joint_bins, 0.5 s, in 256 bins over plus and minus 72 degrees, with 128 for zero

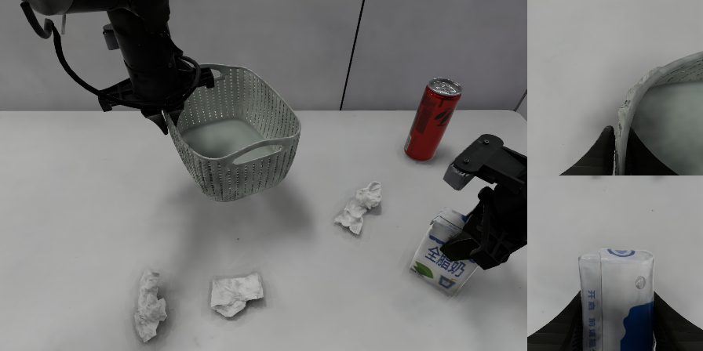R joints 1 92 -42 28 33 -70, 294 -243 79, 24 28 -93, 75 -67 -1, 32. L joints -24 120 -103 10 63 -47, 452 145 140, 26 4 -97, 36 -93 5, 5. Camera 25 3 448, 72 0 -70, 1 -100 1

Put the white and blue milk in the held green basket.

141 116 99 115 158 163 67 128 128 128 128 128 128 0
